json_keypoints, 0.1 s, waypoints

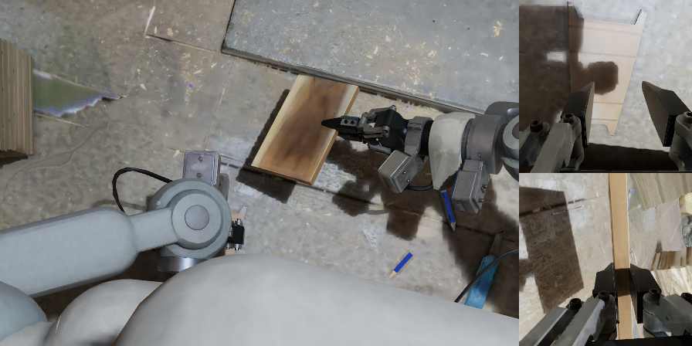R 355 5 137, -1 87 -49, 23 47 85, 11. L 163 122 78, 3 -5 -100, 19 -98 5, 40. Camera 101 41 1204, 15 4 -99, 26 -97 0
{"right": {"points": [355.9, -100.0, 195.0, 351.7, -2.5, 123.6, 358.8, 12.2, 150.0]}, "left": {"points": [159.5, 127.6, 197.4, 168.4, 91.9, 79.2, 156.8, 151.1, 75.9]}}

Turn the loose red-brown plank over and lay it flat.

{"right": {"points": [354.3, -101.6, 155.2, 354.4, -1.7, 87.9, 355.2, 8.2, 105.7]}, "left": {"points": [148.4, 130.5, 193.0, 150.9, 100.4, 73.0, 146.3, 160.3, 72.9]}}
